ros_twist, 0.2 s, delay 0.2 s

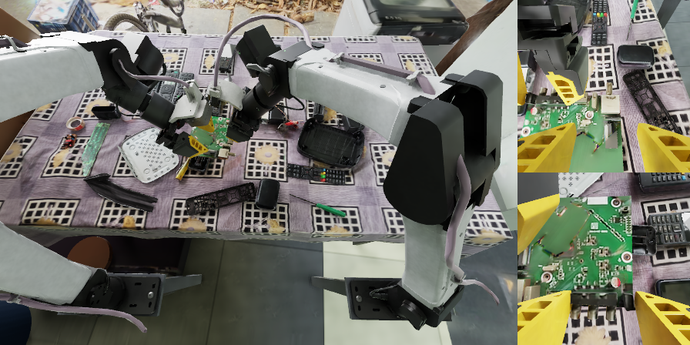R 391 63 101, 8 58 -81, 99 -14 0, 54. L 322 117 138, -9 -70 -71, -99 13 0, 51. Camera 54 -5 542, 42 0 -91, 2 -100 0

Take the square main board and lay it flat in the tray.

right_twist: {linear: {x: 0.001, y: 0.001, z: -0.002}, angular: {x: 0.00, y: 0.00, z: 0.00}}
right_gripper: {position: 0.014}
left_twist: {linear: {x: 0.000, y: 0.000, z: -0.002}, angular: {x: 0.00, y: 0.00, z: 0.00}}
left_gripper: {position: 0.050}
